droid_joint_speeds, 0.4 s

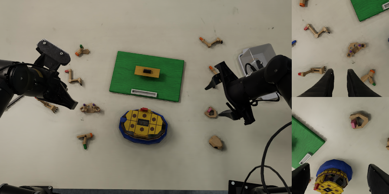R joints 4 86 -48 30 57 46, 254 -187 128, 5 42 -90, -86 -44 -26, 73. L joints -12 75 -56 -6 58 26, 266 217 186, 26 -14 -96, -57 -82 -4, 17. Camera 7 -7 865, 33 1 -94, 0 -100 -1

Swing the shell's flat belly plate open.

[0.17, 0.49, -0.10, 0.50, 0.05, 0.92, 0.40, 0.53, -0.47, 0.33, 0.07, -0.04, -0.60, 0.81]
